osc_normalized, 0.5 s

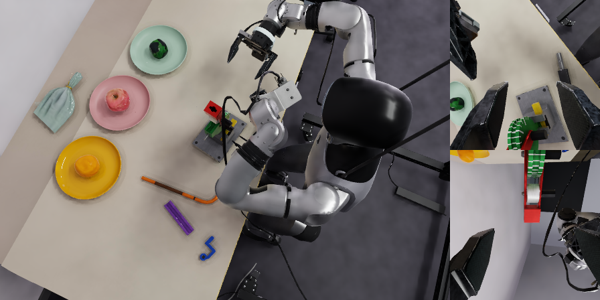R 295 -139 209, 17 96 -23, -99 17 -2, 80. L 204 -76 199, 6 -58 -81, -77 49 -41, 48. Camera 153 304 972, 12 -27 -96, -91 -40 0

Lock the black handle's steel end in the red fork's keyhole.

[0.002, -0.025, 0.010, 0.008, -0.001, -0.013, -0.99, -0.053, 0.025, -0.304, 0.226, 0.180, 0.146, -0.15]
